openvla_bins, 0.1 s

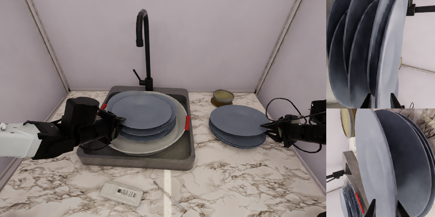R 400 79 638, -41 1 91, 32 94 14, 23. L -150 50 589, 44 -11 89, 26 -93 -25, 23. Camera 563, 2 -77 -64

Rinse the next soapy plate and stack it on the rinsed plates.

130 130 123 128 128 128 64 128 128 128 128 128 128 65
